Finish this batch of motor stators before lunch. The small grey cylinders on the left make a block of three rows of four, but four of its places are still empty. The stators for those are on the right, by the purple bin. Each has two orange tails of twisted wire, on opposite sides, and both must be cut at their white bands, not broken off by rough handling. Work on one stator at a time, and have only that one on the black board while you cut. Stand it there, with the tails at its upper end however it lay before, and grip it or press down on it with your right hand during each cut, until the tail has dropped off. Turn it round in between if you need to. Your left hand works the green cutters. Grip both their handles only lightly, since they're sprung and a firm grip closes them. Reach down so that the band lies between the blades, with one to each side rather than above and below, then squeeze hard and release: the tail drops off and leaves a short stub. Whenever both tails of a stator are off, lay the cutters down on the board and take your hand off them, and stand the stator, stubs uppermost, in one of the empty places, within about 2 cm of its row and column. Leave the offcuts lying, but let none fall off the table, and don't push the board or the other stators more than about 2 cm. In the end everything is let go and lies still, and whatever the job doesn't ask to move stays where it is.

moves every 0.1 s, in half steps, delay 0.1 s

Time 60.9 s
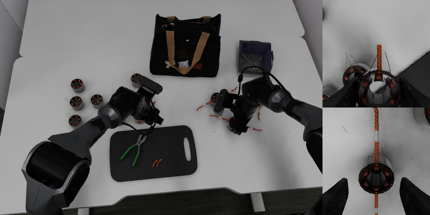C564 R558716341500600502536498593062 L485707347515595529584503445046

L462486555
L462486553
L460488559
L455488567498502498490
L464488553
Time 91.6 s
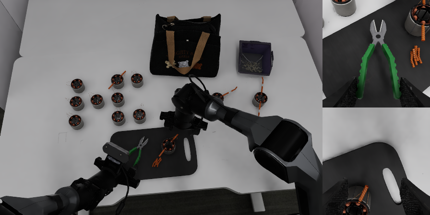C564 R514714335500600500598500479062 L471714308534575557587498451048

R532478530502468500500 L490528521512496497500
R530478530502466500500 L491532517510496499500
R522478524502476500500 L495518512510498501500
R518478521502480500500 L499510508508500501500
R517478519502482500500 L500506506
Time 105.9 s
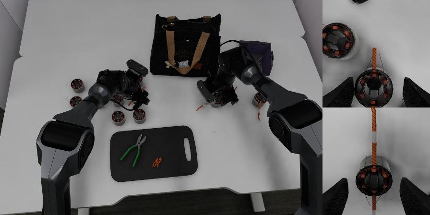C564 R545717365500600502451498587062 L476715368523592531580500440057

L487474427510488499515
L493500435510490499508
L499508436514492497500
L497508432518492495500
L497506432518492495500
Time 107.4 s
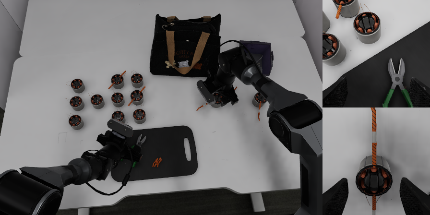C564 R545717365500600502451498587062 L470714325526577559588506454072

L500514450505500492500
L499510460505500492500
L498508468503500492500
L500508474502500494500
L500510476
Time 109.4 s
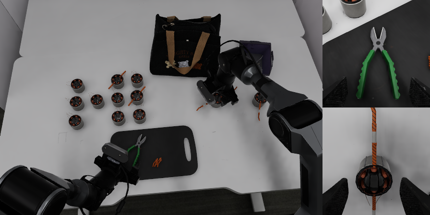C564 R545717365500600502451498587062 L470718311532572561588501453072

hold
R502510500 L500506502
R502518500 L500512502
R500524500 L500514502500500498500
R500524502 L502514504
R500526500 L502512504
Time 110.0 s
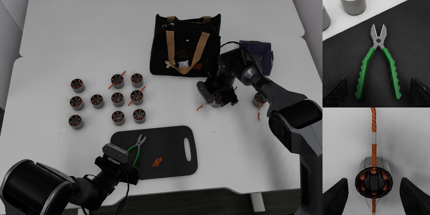C564 R545718365499600503451497587062 L470720311532572561589500453072

R502530500 L502512502
R502534498 L502510504
R502532498 L502508504
R502526496 L502504502
R502518498
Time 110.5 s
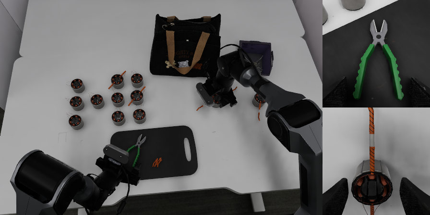C564 R545721365499600503451497587062 L470723312532572561589500454072

R502516498
R502516498
R502514498
R502512498
R502506500498500502460 L500498502502500500474
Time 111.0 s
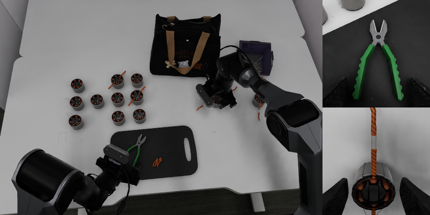C564 R545723365499600502451498587062 L470723312532572561588500453072

R502502500498500502460 L500498502502500500474
R502500500500500500460 L500500502500500500486
R500500500500500500460
R500500500500500500460
R500500500500500500460
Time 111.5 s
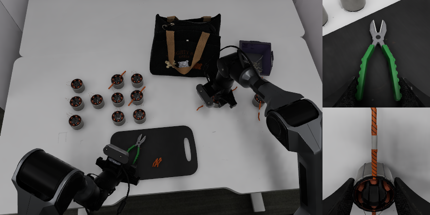C564 R545723365499600502451498587046 L470723312532572562588500453049

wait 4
R498484498 L500486498
R496466496 L500470494
R478456478500494500490 L503452484494504500500
R457444461500490500490 L504442474492504499500
R453442462502490502490 L506450472490504499500
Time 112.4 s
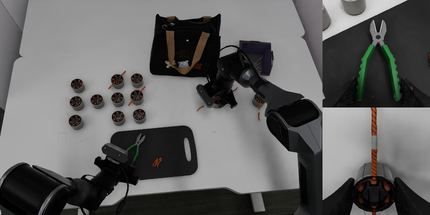C564 R545721363500600500450499587046 L470718310532573560588500453049

R441450452502488502490 L508456471490506499500
R440460443500488500490 L510456471490506499500
R434466437500488500490 L510454467490508501500
R431468435500486502490 L510456467488508505500
R431470435502486502490 L509458465485508507500
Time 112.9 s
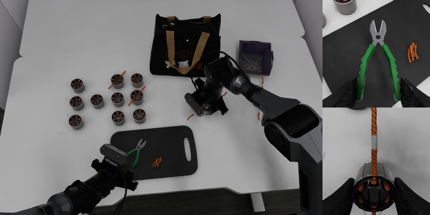C564 R533716353500600499442500582046 L471709304534578552586496449049

R433470435504486502490 L509460465483508507500
R430474437504486502490 L509462465481508509500
R430476439506486502490 L509466465479508512500
R430476441506484504490 L509466465479510512500
R430480439506484504490 L506470466479510516500
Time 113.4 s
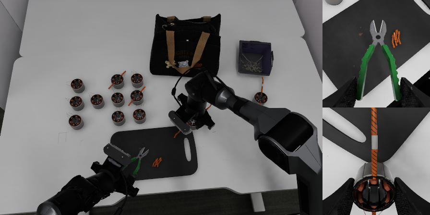C564 R520715339501600498434502575046 L472703296530587539583496444049

R430482441506484504490 L506474468479510516500
R430484441506486504490 L506476470479508518500
R430490441506486504490 L504478470476508520500
R432500441504486504490 L504482470474510524500
R445504454504488504490 L502488474478508522500
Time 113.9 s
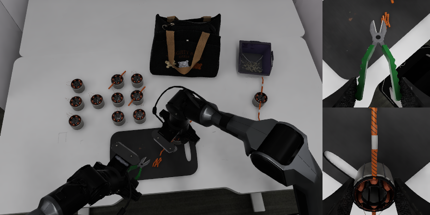C564 R507715326499600499426500567046 L473698290520595522579497439049

R464516471504492502490 L502492478482508521500
R479522486 L501494480485506519500
R488514495 L503496486489504511500
R494504498 L503496492494502506500
R494496498 L512500507
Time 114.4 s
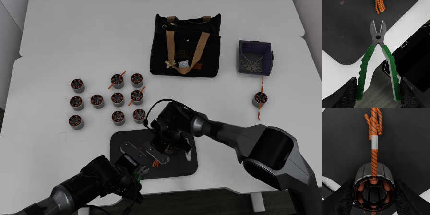C564 R502720321499600499423500564046 L473697287509599511577500436049

R494492498 L521500518
R494492498 L530502528
R494492498 L532502532
R494492498 L530502532
R496492500 L528500528
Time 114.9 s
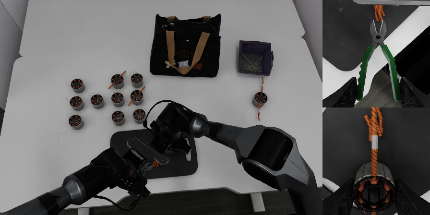C564 R501720321499600500423499564046 L477698290507599509577500436049

R498494502 L524500524
R500498502 L521500520
R500502502 L519500517
R498506502 L519500517
R498508502 L519498517
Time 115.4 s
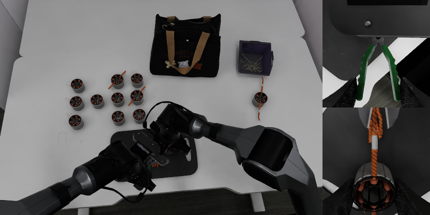C564 R501720321499600500423499563046 L480699295507599509577501436049

R500510502 L517498515
R500508500 L513498511
R502508500 L512498507
R502506500 L510498505
R502506498 L508496505
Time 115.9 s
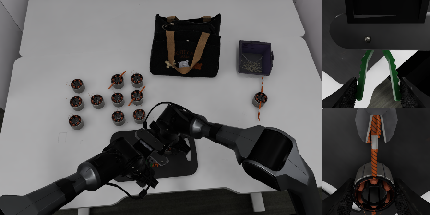C564 R501720321498600501423498563046 L481699296507599509577501436049

R502506498 L508496505
R502506500 L508496505
R502506500 L508498503
R502506500 L506498500
R500504500 L502500500
hold
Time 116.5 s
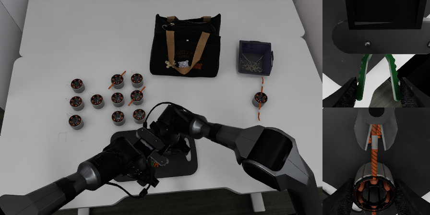C564 R501721321498600501423498563046 L482698297508599510576501435049

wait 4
R500500500
R500502500
R500506500
R500508500
R500512500
R500514500
R500516500
R500516500
R500500500
hold
hold
hold
L502508500
L502514502
L502518502
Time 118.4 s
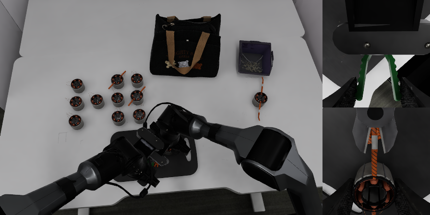C564 R501721321498600500423498563046 L482699297508599510576500435049

L500520500
L498522498
L496524498
L496520498
L496514498
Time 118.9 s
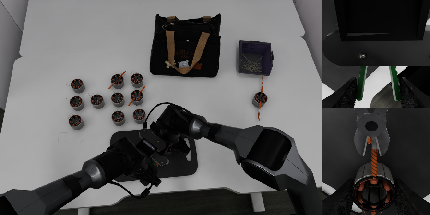C564 R501721321498600500423498563046 L483702298509599510576500435049

L494508498
L494506498
L492506495
L492506495
L494504496
L496502498500500502460
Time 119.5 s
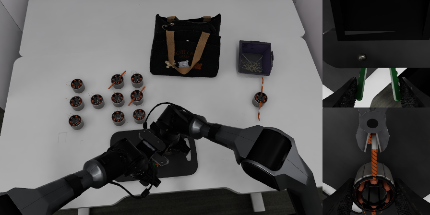C564 R501721321498600500423498563046 L483703298509599510576500435049

L498500500500500500460
L498500500500500500465
L500500500500500500480
L500500500500500500480
L500500500500500500480
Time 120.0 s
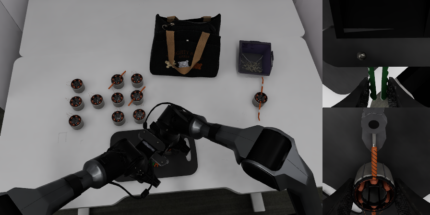C564 R501721321498600501423498563046 L483703297508599510576500435021

hold
hold
hold
hold
hold
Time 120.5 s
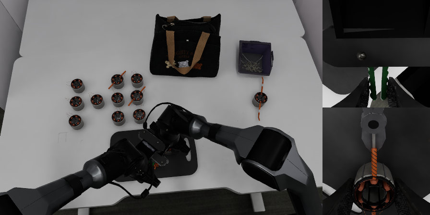C564 R501721321498600501423498563046 L483703297508599510576500435021

hold
R500484500 L496496498500500500527
R500468500 L492492493500500500527
R500470500 L491478489500500500519
R498472500 L489464487
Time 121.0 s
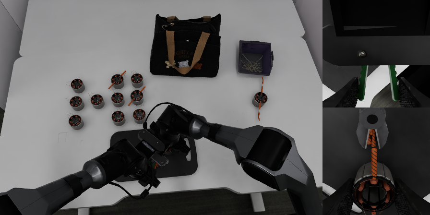C564 R501721321498600500423498563046 L483703297509599510576500435047

R496472502 L491468489
R496472504 L494468494
R496472504 L500464498
R496472504 L502468502
R496476504500544502490 L504476502
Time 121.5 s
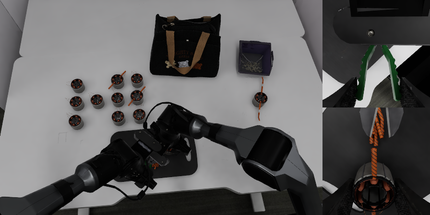C564 R501720321499600500423499563046 L480698296508599510577500436048

R496486502500590502490 L504484500
R498494500498624502490 L504488500
R498498500498636502490 L506488502
R498498498496638504490 L506488502
R498498498498638504490 L504490500
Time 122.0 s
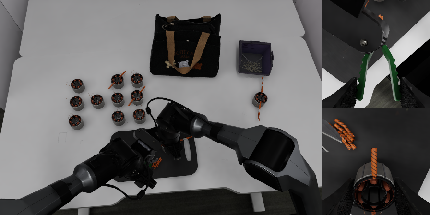C564 R501718322499600501479499598046 L480697296508599510577500436048

R498498498498638502490 L504494500
R500498498496638502490
R500500496496636502490
R498500498496636502490
R496500498498638502490
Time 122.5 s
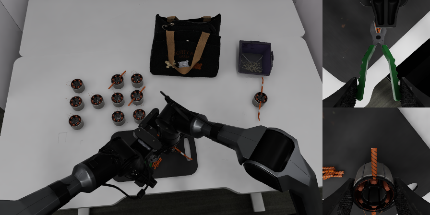C564 R502718322500600501570500572046 L481696296508599510577500436048

R496500498496638502490
R496502496496638504490
R498502496496638504490
R498504496496640502490
R498504496494640502490
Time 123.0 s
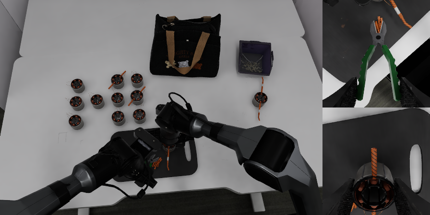C564 R502717322500600501596500473046 L481696296508599510577500436048

R498504494496594502490
R498506494496548502490
R498508494498516500490
R498508494
R498514494
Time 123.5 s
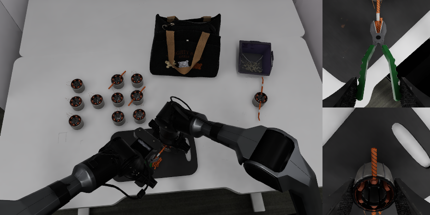C564 R502717322500600501578501437046 L481696296508599510577500436048

R498520494
R500526494
R500530494
R500534494
R500532494
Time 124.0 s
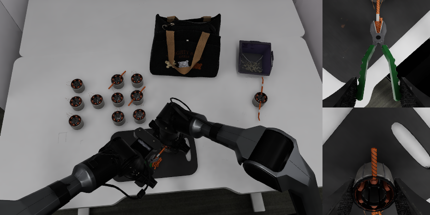C564 R502718322499600501577501436046 L481696296508599510577500436048

R502526494
R502520494
R502516494
R500514494
R502514494
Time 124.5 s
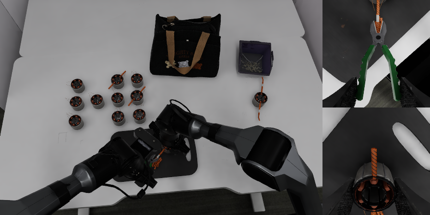C564 R502720322500600501577501436046 L481696296508599510577500436048

R502512494
R500508496
R500506496
R500504496
R500504498
R500504498
R500504498
R500504498
R500504498
R500504498
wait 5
L504510504
L508520507
L509524509
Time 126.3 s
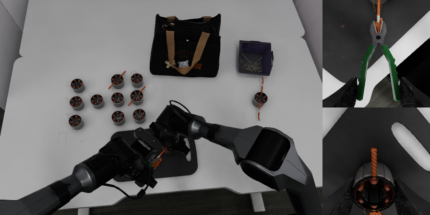C564 R502721321500600500577500436046 L481697296508599510577500436048

L508520507
L504518504
L502520504
L500524504
L500524502
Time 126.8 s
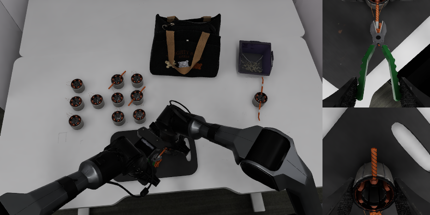C564 R502721321500600500577500436046 L483700298509599510576500435048

L498526502
L496520502
L494516500
L494510500
L492510497
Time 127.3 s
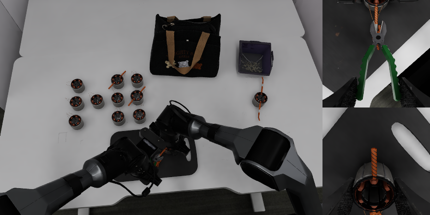C564 R502721321500600500577500436046 L484702298509599510576500435048

L492510497
L492510497
L494508500
L496504500500500502460
L498502502500500502460
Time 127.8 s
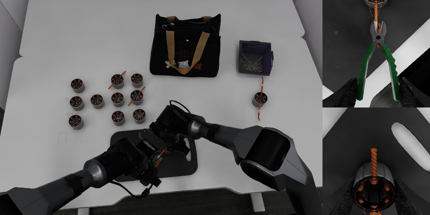C564 R502721321500600500577500436046 L483703298509599510576500435042

L498500502500500500466
L500500500500500500480
L500500500500500500480
L500500500500500500480
hold
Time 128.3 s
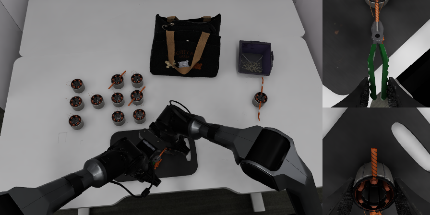C564 R502721321500600500577500436046 L483703298509599510576500435021

hold
hold
hold
hold
hold
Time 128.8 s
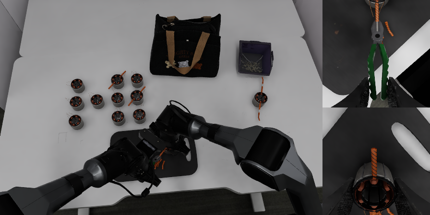C564 R502721321500600500577500436046 L483703298509599510576500435021

hold
hold
hold
hold
hold
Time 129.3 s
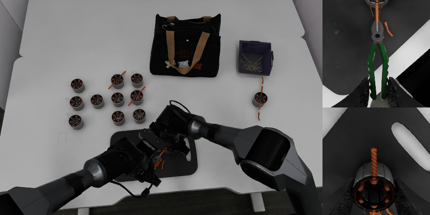C564 R502721321500600500577500436046 L483703298509599510576500435021

L496494496500500500527
L493488491500500500527
R500502498498498500518 L488478493506498496519
R500502498498498500518 L484472495511496491500
R500482500500498500514 L482482505520494479500
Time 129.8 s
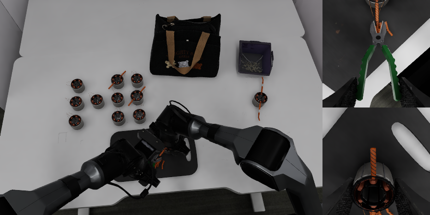C564 R502722321500600500577500436054 L482702297510599511577500436048

R502454504 L481496517528492472500
R521432518502498500500 L484506527534490468500
R538416529502494500500 L488508531536490469500
R536426531502494502500 L494502526528494476500
R553446540500492500500 L494504524526494480500
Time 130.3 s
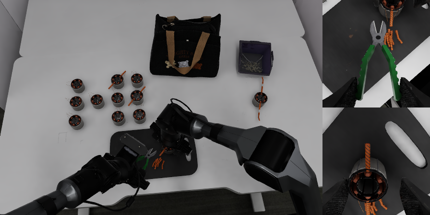C564 R504717321501600499579499438062 L477703300524593529581497441048

R569462545500490500500 L494506526525494482500
R583468548498488498500 L490510525528492480500
R565472537500490498500 L494504522521494486500
R563472537500490500500 L494506522521494488500
R571474539500488500500 L492512525521492490500
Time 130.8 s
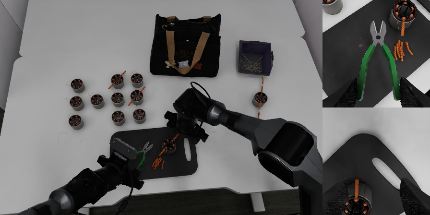C564 R516714328502600498582497443062 L475706303532584543583497445048

R581474546500486500500 L488522525521492490500
R565474539502492500500 L490516521517494493500
R565474539502492502500 L488518523517492493500
R571476541502490502500 L486522523517492493500
R579476548502486502500 L484528525516492495500
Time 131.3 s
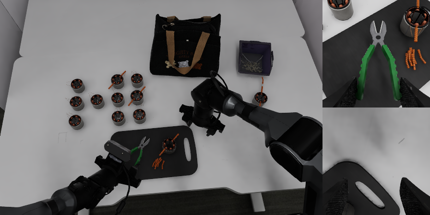C564 R530713335503600495586495450062 L472711307534577554586498449048

R563476541504492502500 L491520519512494495500
R563478541504492502500 L493520518512496497500
R569480543504490502500 L493526516510496499500
R579480546504488502500 L493532516510496499500
R565478539504492502500 L495522514508498499500
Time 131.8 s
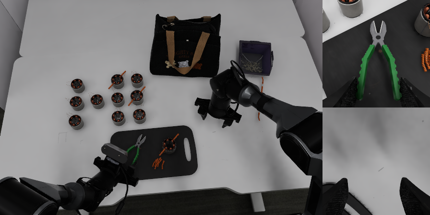C564 R542713341503600494589495455062 L470717310533573560588500452048

R565480539506492502500 L495516510506498498500
R571480543506490502500 L498514506
R581482548506488502500 L500516504
R565482539506492502500 L500512502
R565484543508490503500 L500504502
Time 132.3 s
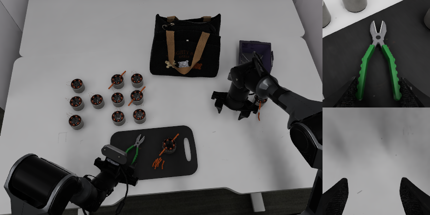C564 R555714348502600494591495460062 L469721311532572562589500454048

R569486547508490503500
R578488552508486503500
R565488543506492500500
R563490543506490500500
R563492543506490500500
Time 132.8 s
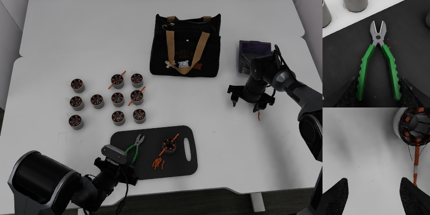C564 R568714355501600496594497465062 L469722312532571562589500454048

R563492541506488500500
R559492536506490500500
R550490532506492500500
R542488529506494500500
R536486527506496500500
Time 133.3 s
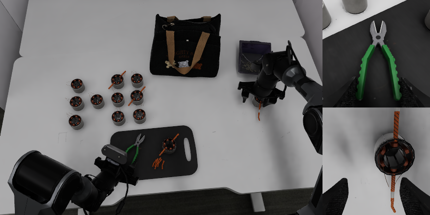C564 R577716360501600497596498472062 L469721312533571563588500453048

R530486524506496498500
R529486520506496498500
R527486520506496500500
R529486520506496500500
R530486522506496500500
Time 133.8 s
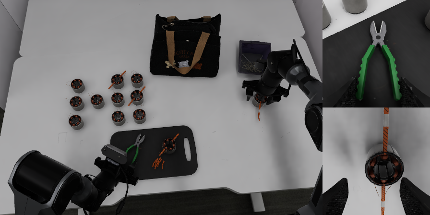C564 R581717362501600498597499474062 L469721312533571563588500453048

R525484520506498498500
R519482515 L500500500500500500522
R513482513 L500500500500500500522
R513482513 L500500500500500500511
R513482513
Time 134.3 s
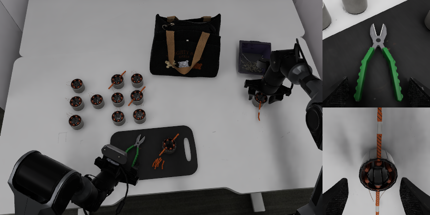C564 R583717363501600498597499475062 L469721312533571563588500453069

R513482513
R511484511
R508488507
R506490502
R504494500
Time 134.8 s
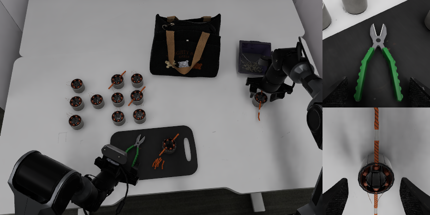C564 R584716365501600500597499475062 L469721312533571563588500453070

R502494500
R500494500
R500496500
hold
hold
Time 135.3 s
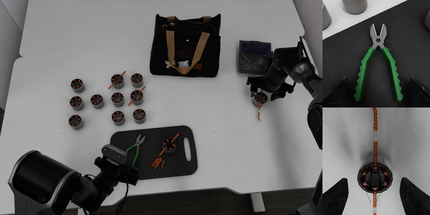C564 R584715365501600501597499475062 L469721312533571563588501453070

hold
L506484500
L510466501500502500500
L533448508494508500493
L559438518490512497493
L576446524486516501500
